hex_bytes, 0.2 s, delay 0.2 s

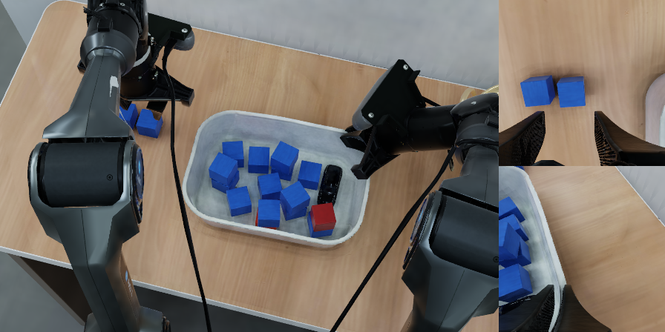R 151 890 472, -60 73 32, 57 11 82, 10. L -157 871 513, -1 100 3, 95 2 -32, 45. Camera 959, 0 90 43, 100 0 0

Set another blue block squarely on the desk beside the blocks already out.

800800800800800800F287AF9657FB7F17DF88A8AD
